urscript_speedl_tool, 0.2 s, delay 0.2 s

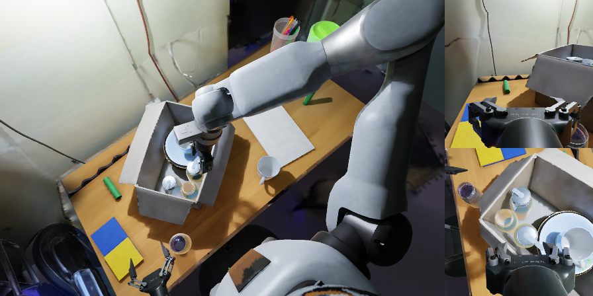R -82 734 252, -22 97 -12, -43 1 90, 71. L -248 813 -12, -48 27 84, 87 -2 50, 102. Camera 963, 0 92 39, 100 0 0

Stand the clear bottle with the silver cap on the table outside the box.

speedl(in_tool([0.022, -0.006, 0.012, 0.00, -0.01, 0.04]), a=5) # right
rq_move(80) # right
speedl(in_tool([0.000, 0.000, 0.000, 0.00, 0.00, 0.00]), a=5) # left
rq_move(0) # left
